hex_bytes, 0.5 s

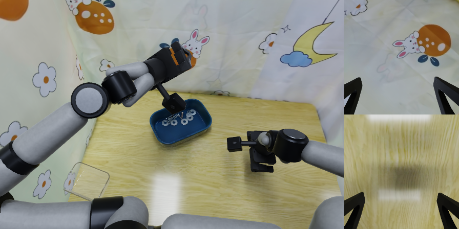R 278 699 269, -1 100 0, 9 1 100, 89. L 6 403 415, 48 46 74, -73 68 6, 89. Camera 830, 0 84 54, 100 0 0

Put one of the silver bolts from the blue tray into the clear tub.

80080080080080080001D39F58065EC794194F602E
